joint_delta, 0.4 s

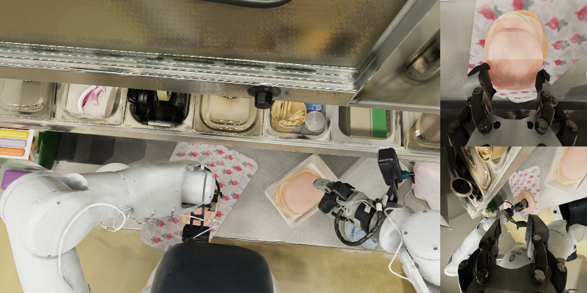R joints -53 33 96 -125 113 56 29, 315 -216 356, 45 50 -74, -49 -55 -67, 44. L joints 127 84 -131 -113 79 -36 20, 312 54 63, 0 -2 -100, 2 100 -2, 73. Camera 184 -18 1118, 26 2 -96, 8 -100 0

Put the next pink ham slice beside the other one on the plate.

L494482515485519508504494
